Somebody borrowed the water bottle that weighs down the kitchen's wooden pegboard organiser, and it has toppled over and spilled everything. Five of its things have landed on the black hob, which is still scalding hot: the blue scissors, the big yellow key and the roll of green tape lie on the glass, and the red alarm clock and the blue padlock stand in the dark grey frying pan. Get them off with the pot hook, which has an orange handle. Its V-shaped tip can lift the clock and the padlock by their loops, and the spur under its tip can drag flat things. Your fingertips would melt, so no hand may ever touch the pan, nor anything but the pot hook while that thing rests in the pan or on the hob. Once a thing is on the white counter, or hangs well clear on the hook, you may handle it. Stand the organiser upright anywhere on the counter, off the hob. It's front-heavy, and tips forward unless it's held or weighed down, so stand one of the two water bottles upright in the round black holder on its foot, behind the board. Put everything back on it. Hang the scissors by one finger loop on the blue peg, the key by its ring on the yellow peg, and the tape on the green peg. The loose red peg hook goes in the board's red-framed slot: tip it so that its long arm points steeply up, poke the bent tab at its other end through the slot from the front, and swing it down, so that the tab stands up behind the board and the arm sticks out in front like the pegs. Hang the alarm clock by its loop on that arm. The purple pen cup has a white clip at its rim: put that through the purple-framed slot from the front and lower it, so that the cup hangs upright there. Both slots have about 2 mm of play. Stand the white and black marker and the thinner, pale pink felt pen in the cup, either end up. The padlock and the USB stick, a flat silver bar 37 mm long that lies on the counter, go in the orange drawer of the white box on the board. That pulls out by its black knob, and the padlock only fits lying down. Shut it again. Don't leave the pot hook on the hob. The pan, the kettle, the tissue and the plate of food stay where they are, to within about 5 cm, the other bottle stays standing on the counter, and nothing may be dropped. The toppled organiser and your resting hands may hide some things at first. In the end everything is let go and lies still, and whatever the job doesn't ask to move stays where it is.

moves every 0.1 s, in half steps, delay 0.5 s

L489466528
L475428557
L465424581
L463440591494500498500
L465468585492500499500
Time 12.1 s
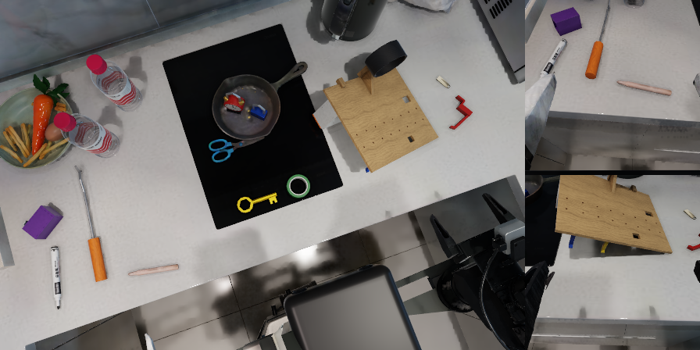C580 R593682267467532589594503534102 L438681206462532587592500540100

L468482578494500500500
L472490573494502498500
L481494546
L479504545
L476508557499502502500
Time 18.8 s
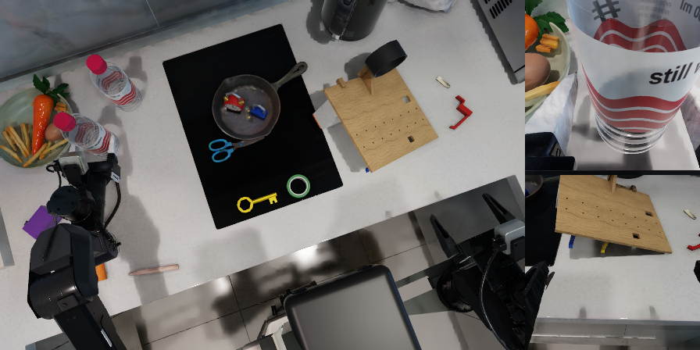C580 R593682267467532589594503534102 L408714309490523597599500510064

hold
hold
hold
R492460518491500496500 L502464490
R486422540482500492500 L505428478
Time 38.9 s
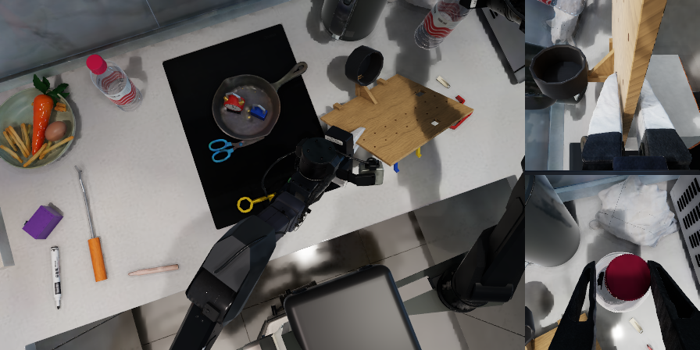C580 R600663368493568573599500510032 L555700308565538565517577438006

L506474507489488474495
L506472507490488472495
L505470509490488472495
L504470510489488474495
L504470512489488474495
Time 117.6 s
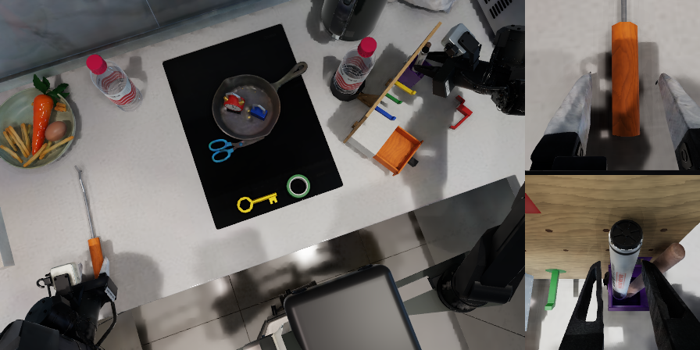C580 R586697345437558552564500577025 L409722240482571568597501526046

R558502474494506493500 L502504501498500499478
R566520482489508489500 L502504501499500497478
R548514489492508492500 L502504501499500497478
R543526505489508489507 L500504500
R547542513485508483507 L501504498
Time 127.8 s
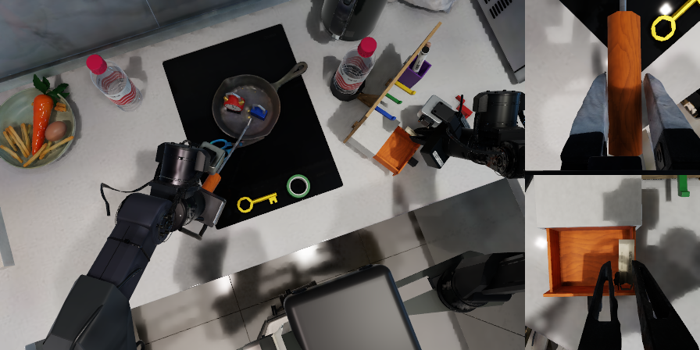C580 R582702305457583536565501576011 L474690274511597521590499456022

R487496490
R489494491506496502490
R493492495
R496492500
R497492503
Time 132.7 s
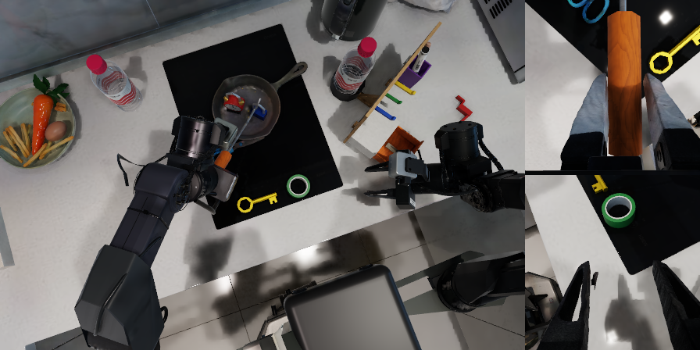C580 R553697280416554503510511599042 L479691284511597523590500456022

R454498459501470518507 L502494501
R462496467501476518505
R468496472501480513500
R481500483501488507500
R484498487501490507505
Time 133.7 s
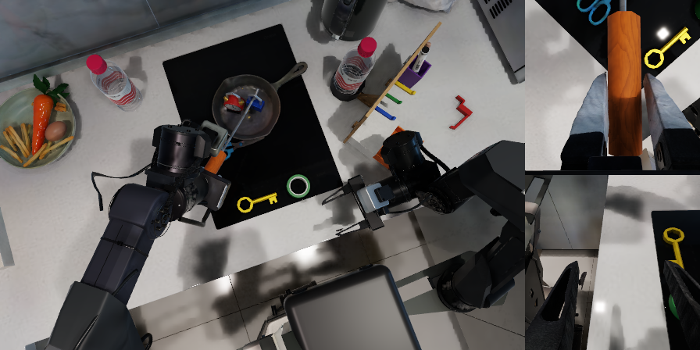C580 R534695262411528464464505593058 L478679282515594531590500457022

R487498490502492505500
R489498491500494504500
R493498497
hold
hold
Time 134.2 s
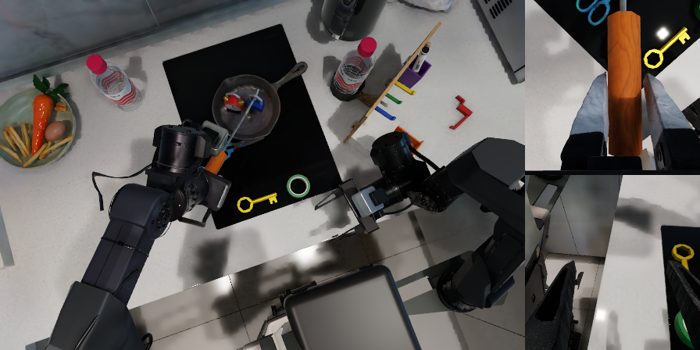C580 R531695259413524457456503590061 L478679282515594531590500457022

hold
L498500478500506500490
L494498456500514500490
L491494433498518499490
L489488426501520498490
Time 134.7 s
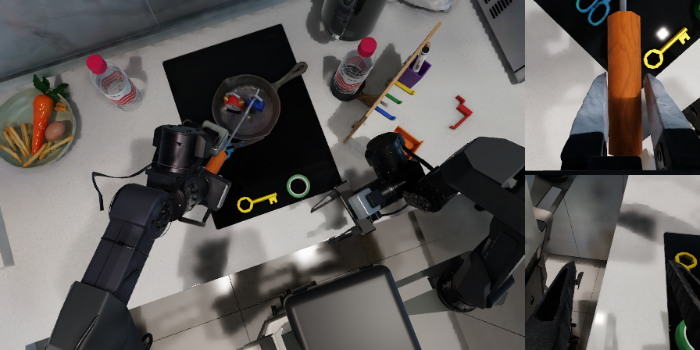C580 R529694258414522455454501589061 L478679282515594531590500457022

L490488446502514501490
L490488446502512501490
L492492436503518499490
L493492443501516498490
L493492443502516501490
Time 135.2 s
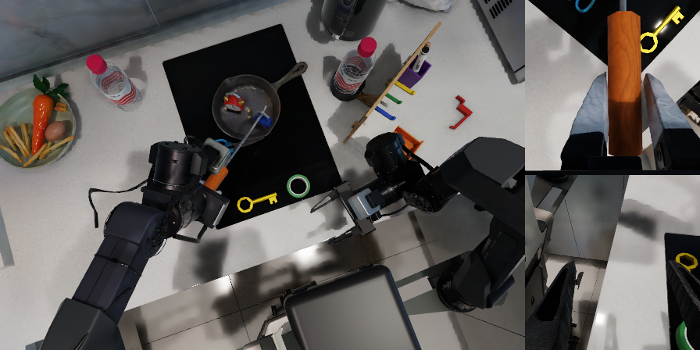C580 R529694258414522454453501588061 L478680274519594528585499447022

L494494435502520501490
L495494444500516500490
L497490445501516498490
L499492435501522498490
L498494443500516500490
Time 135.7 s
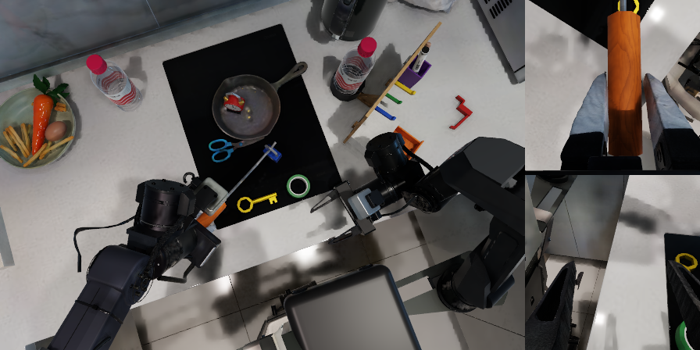C580 R529694258414522454453501588061 L476679260523594526577499436022

L497494449502514501490
L500496452502516501490
L499496454501514498490
L499496461501512498490
L498498467500510500490
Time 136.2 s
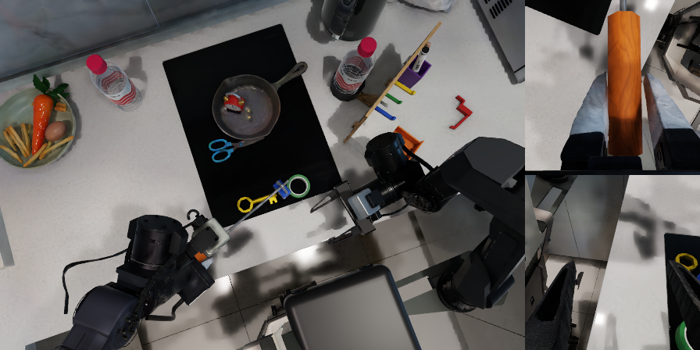C580 R529694258414522454453501588061 L476678245527594521565499424022

L501498472500510500490
L500498478500508500490
L501498481
L501498481500506500490
L499498480499506502490
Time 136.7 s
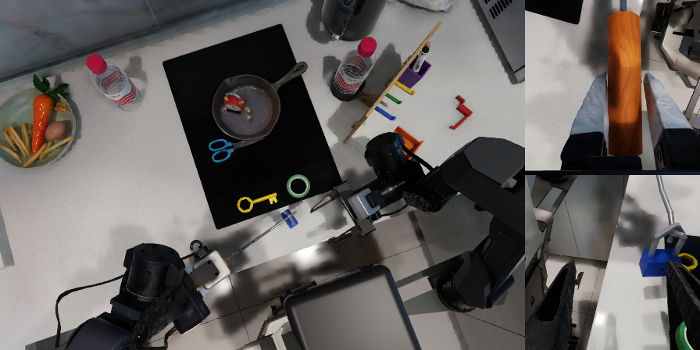C580 R529694258414522454453501588061 L476678235530594519556499417022

L499500482499506502490
L498500488
L498500495
hold
hold
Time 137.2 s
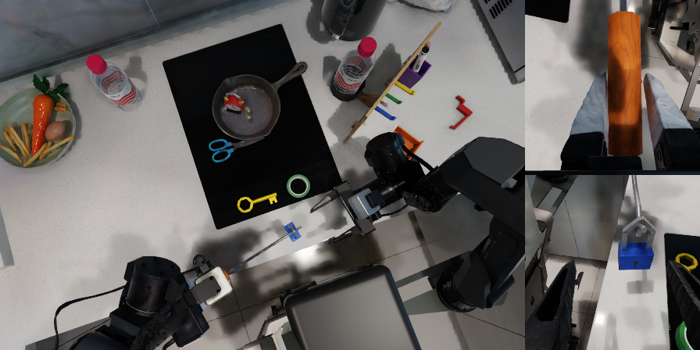C580 R529694258414522454453501588061 L476677231531594517551499414022

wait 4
R484518491
R469536485
R467546476499496497500
R471542475
R479530483
R483522484
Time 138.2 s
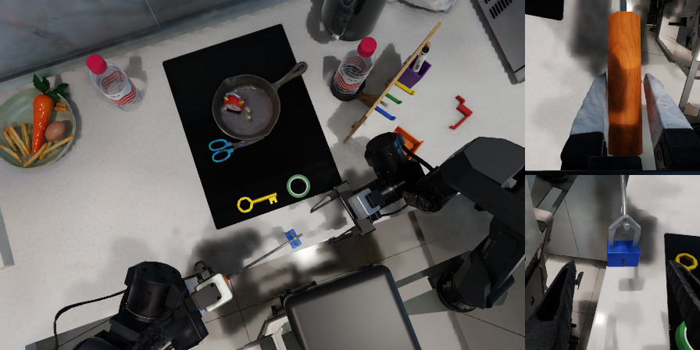C580 R528694258413521455454500589061 L476677229531594516549499413022

R482516486
R484512487
R491508490
R492506492
R490506492
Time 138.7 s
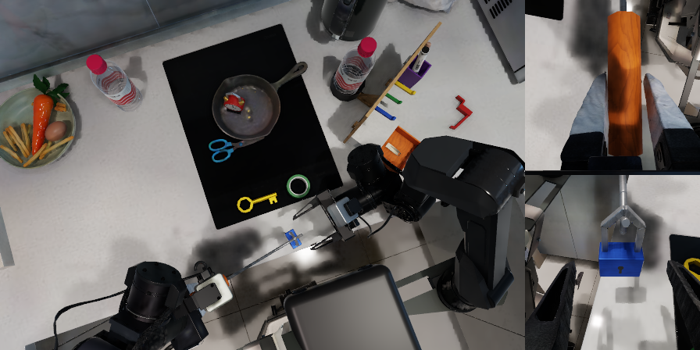C580 R521702255414521454452500588061 L476677229531594516549499413022

R489506491
R489506491
R490506494
R495504496500500500460
R499502497500500500460
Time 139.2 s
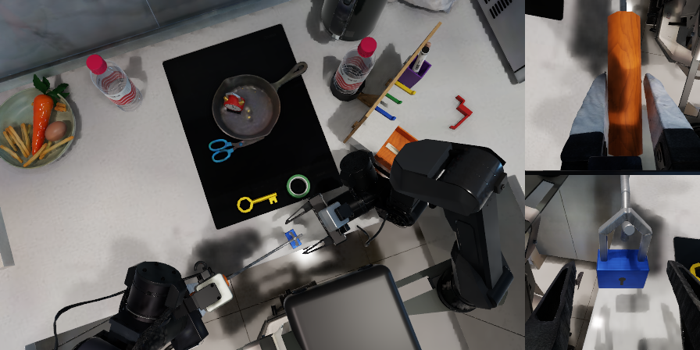C580 R517704253414521453452500588061 L476677229531594516549499413022

R501502498500500500460
R500502500500500500465
R500502500500500500465
R503502499501500498465
R503500499
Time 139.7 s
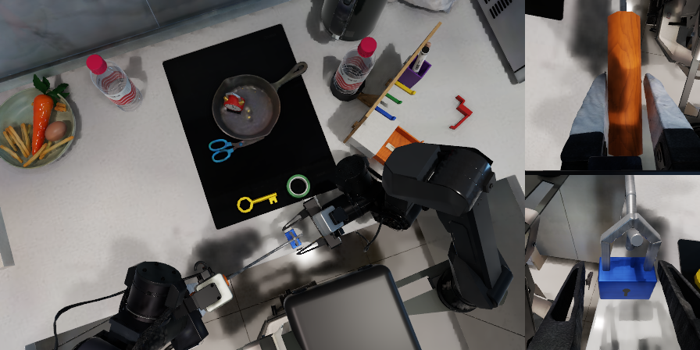C580 R515705251414521453452500588042 L476677229530594516549499413022

R500500500
hold
hold
L494504498496500505490
L489508495494500508490
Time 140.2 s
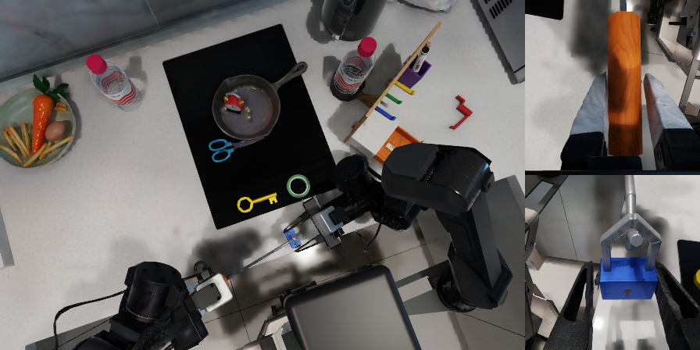C580 R515705251414521453452500588036 L476677229530594516549499413022

L479510489495500507490
L469510485
L452508476501498498490
L440504467502498494490
L437512479504492495490
L440524493502488494490
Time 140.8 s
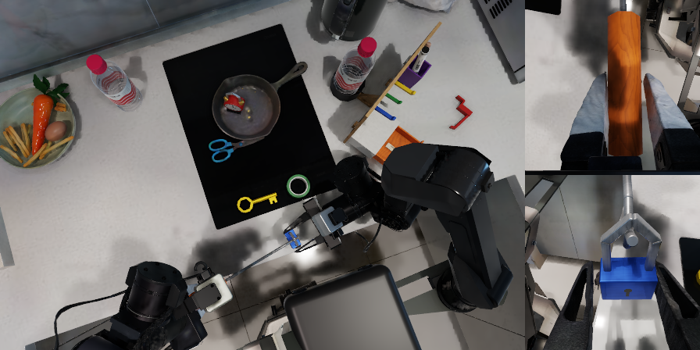C580 R515706251414522453452501588036 L475678228528595515548499412022

L457540519502484496490
L471552540499482497490
L480560548499486497490
L487542527496490498490
L489540526496490498490
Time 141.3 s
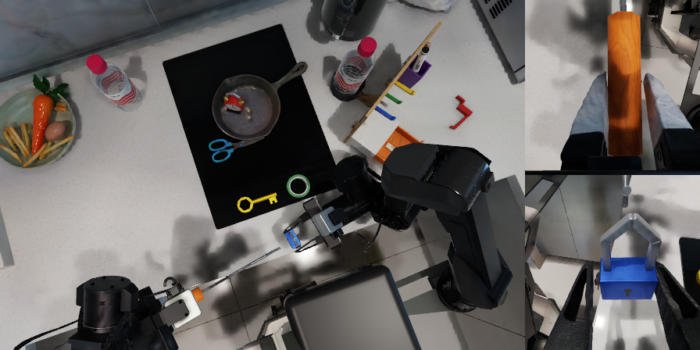C580 R515706251414522453452501588036 L464680224532593517547500412022

L486546540499488497490
L483560547498488495490
L489544526495492496490
R521488517510498491490 L493544512494494498490
R544476535522496479490 L493548512498494499490
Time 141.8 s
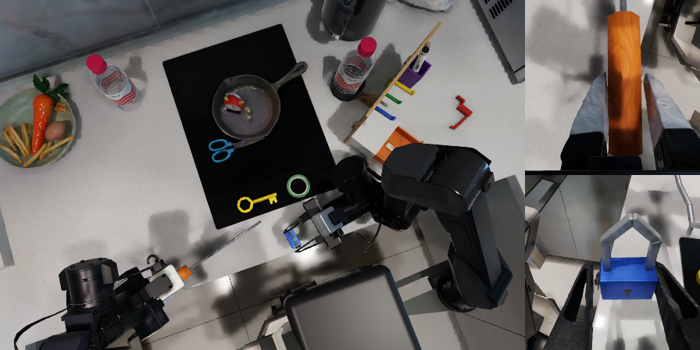C580 R515706251414522453452501588036 L458690232532592523556501417022

R530468538516502487490 L495540507
R529466540519502486490 L499522497
R546476541523496477490 L499506497
R530472536515500485490
R528472542519502486490
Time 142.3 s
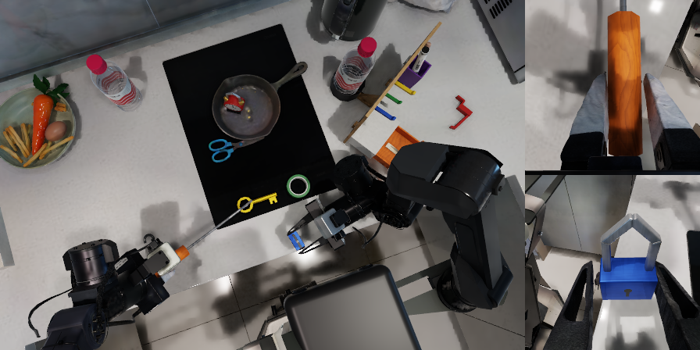C580 R519706251418529451449500586036 L455700241532591526562501421022

R547484543524498478490
R532486533515500485490
R530484536516500487490
R547490543524496478490
R557490551527498472490
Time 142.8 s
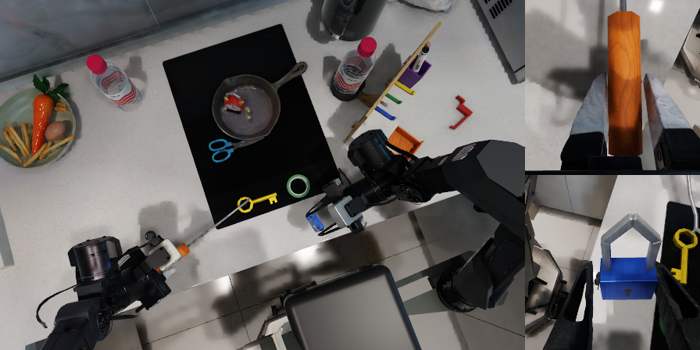C580 R527700260424549457447492585036 L454704241532591525563500422022

R553486554530498475490
R554490553528498475490
R557492551528498475490
R557494551528498475490
R557496551528498475490
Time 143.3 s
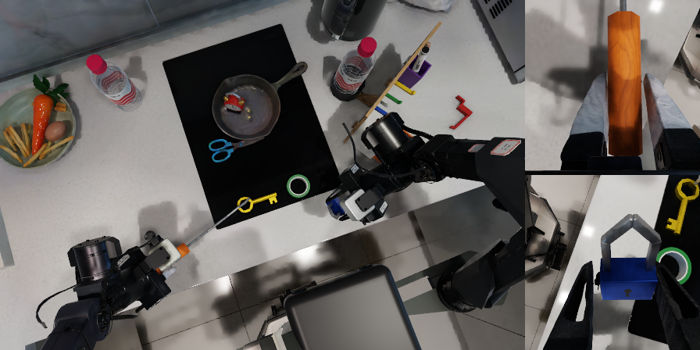C580 R539699269437570465442488580036 L454704241532591525563500422022

R557496551528498475490
R557498550530498475490
R557502550530498475490
R557506550529498473490
R553512545525498476490
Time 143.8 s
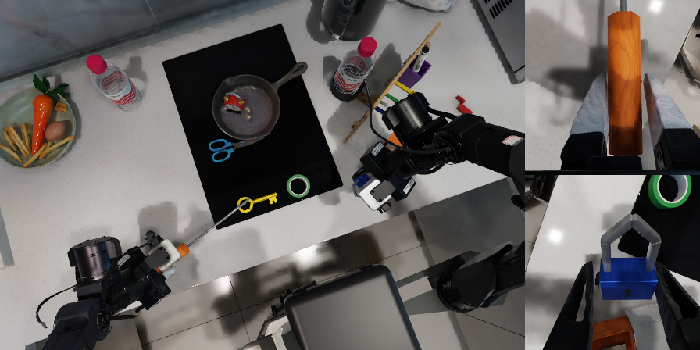C580 R553698281458589484435483574036 L454704241532591525563500422022

R543516537521498481490
R538516529518498483490
R522508515510500491490
R517508511508500492490
R517508516510500491490
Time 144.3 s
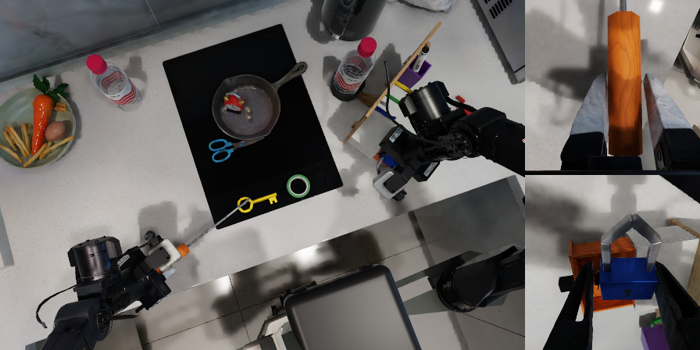C580 R568699294480598507427481566036 L454704241532591525563500422022

R520508515509500493490
R517508511507500494490
R515506511505500493490
R511506509507500494490
R511506511507500494490
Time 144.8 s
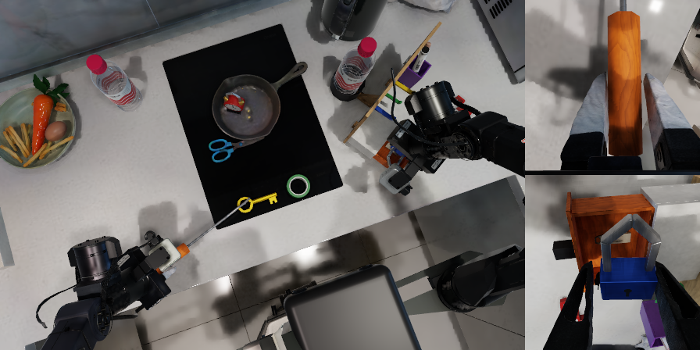C580 R575702300491598518424482562036 L454704241532591525563500422022

R511506509504500495490
R510504508
R507502503
R504502502
hold
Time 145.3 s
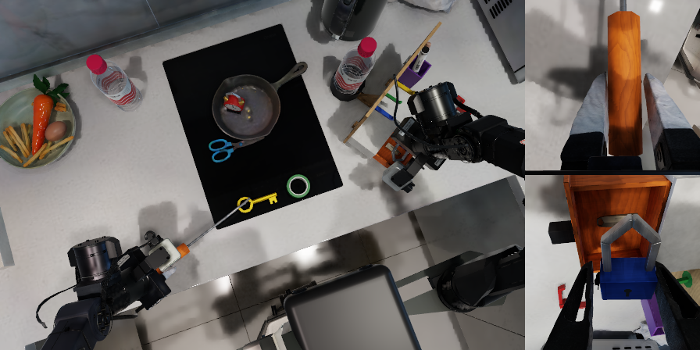C580 R578703303496597524423482561036 L454704241532591525563500422022

hold
R500520504502502496490
R500538506502506496490
R499550502500506496490
R497550501500506496490
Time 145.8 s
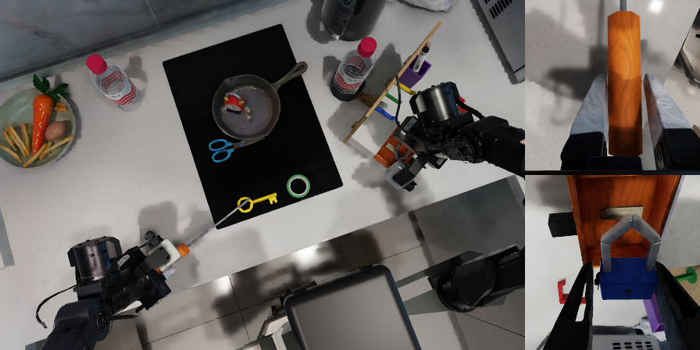C580 R580704304498597526422482560036 L454704241532591525563500422022

R498530499499504497514
R499514497498500499509
R498502499500500500506
hold
hold
hold
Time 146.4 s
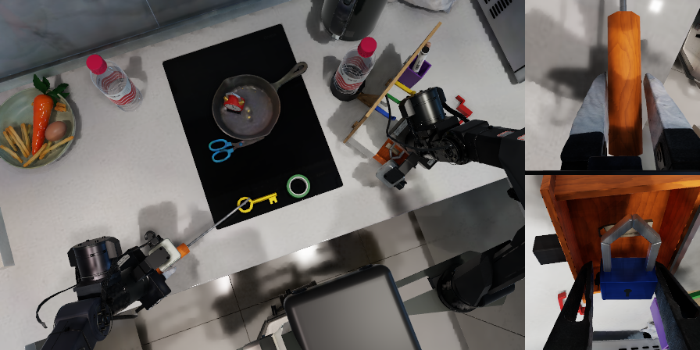C580 R580713305502596527424484564037 L454704241532591525563500422022

R502472496
R505442493
R509424495
R506420502
R502450505
R500480506
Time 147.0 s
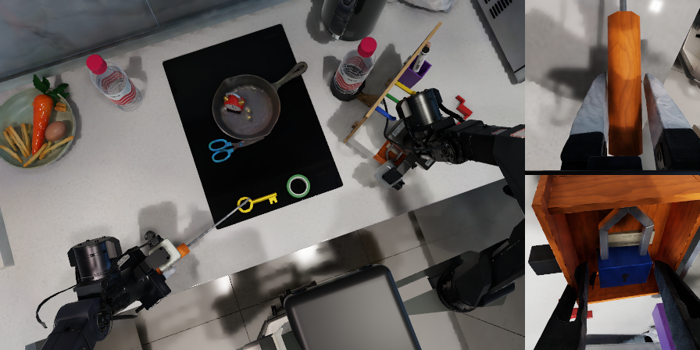C580 R580713305503596527424485564043 L454704241532591525563500422022

hold
hold
hold
R505496498499514508500 L501512498
R509494493498528516500 L502526496
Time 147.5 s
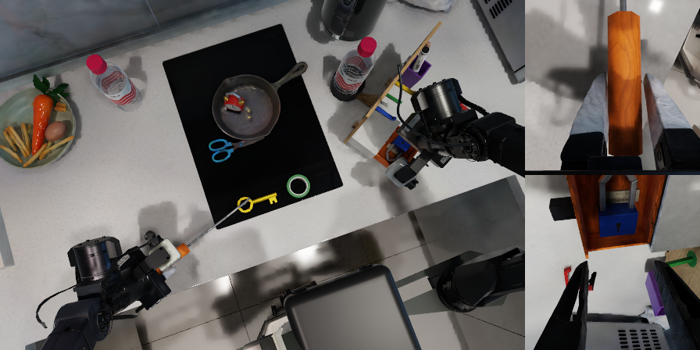C580 R581699304502596528424483563043 L454704241532591525563500422022

R512492492496532520500 L503526482
R513492490496532520500 L503520467
R514494493497534518500 L503510451
R514498493497532518500 L502502442503502499490
R512502492496532520500 L501502440
R513504490496534520500 L499506439
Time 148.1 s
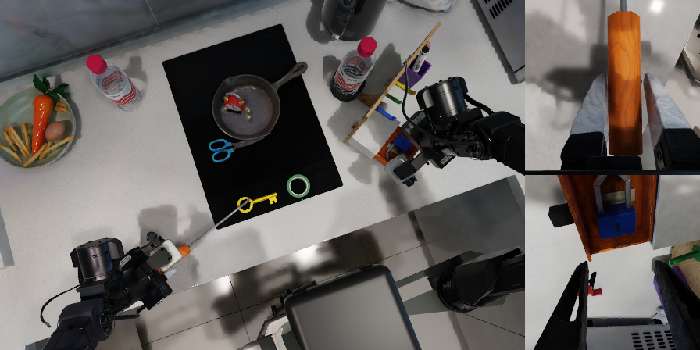C580 R581699304498597526434479572043 L455707240532591525563500422022

R513506490497532518500 L491504444
R513506490497532518500 L483500447
R512508492496532520495 L466498456501500503490
R512508492496532520495 L455498458
R511508489496532520500 L452494463
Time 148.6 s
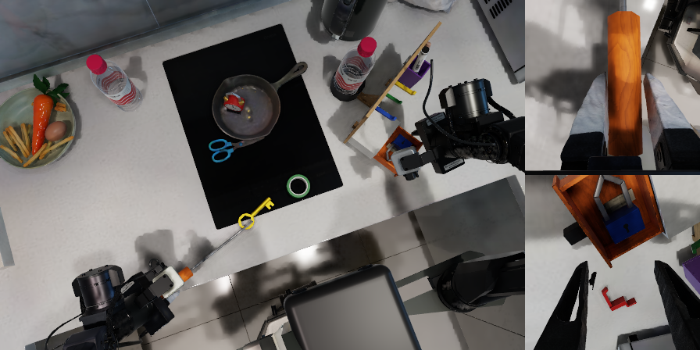C580 R584698301488597523463474589043 L455710227533591524563498422022

R511508489496532520500 L455492468
R511508489496532520500 L471466486
R511510489496532520500 L488444502
R510510487494532519500 L496456509
R510510487494532519500 L496482509
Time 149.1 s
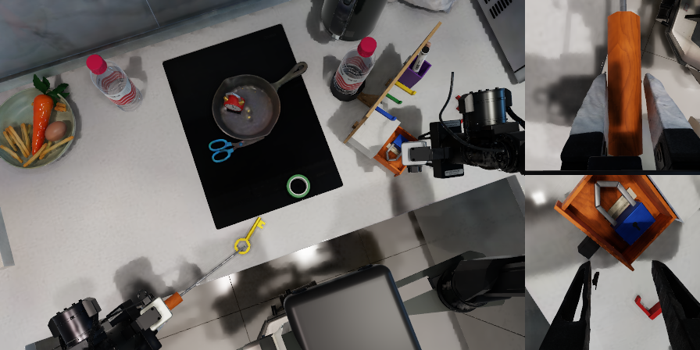C580 R586700298477594524494475597039 L449710215534591524560499420022

R509512489496530520495 L499496502
R510516487496530520495
R509522484493530521500
R507524483493530523500
R505528487493530521500
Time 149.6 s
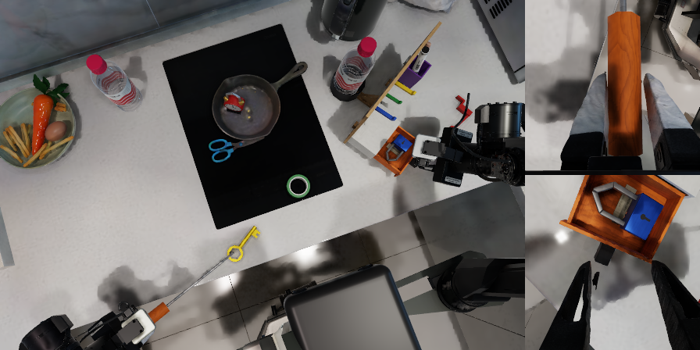C580 R588703295467591527527482595039 L445702212533591525562499422022

R505532487492528520500
R486534503496518516500
R471536518501510509500
R456522527505500509500
R451510530508496512500
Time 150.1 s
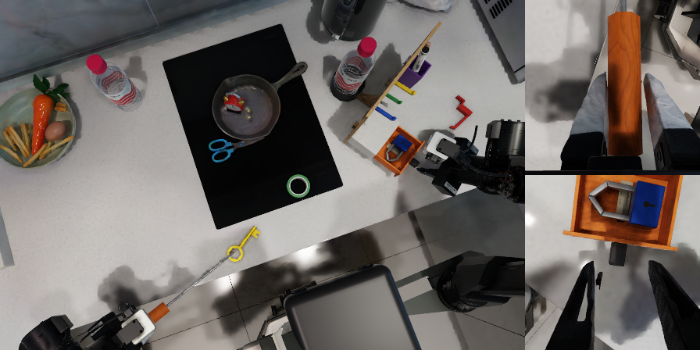C580 R589707293458584534554493584034 L445702212533591525562499422022

R451502534510496513500
R451500534510498513500
R455500531509498510500
R457500530508498508500
R470500520505498504500
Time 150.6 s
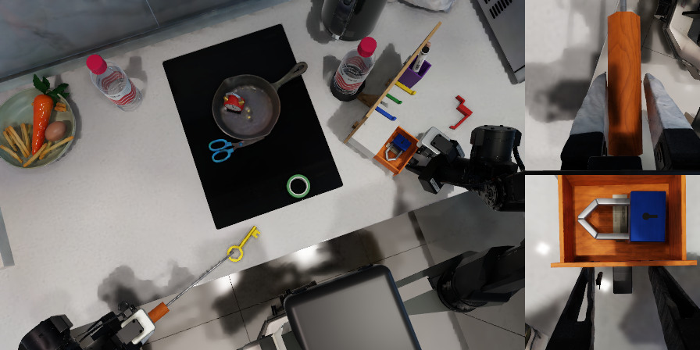C580 R584713296452579539564501576034 L445702212533591525562499422022

R479498513
R498492504500498500500
R509488495499498497500
R518486488497500497500
R520482489500502496500
